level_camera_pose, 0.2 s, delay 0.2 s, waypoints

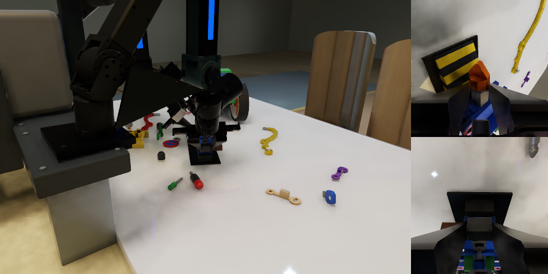R -1 333 747, -5 86 51, -99 1 -12, 26. L -23 330 911, 70 68 -23, 70 -71 6, 25. Camera 383, 0 37 93, 100 0 0
R500583437495586551401501488026 L494583478570568477570429506025

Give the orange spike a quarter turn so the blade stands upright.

R500583436496586550401501490013 L494583481571568483570428507034
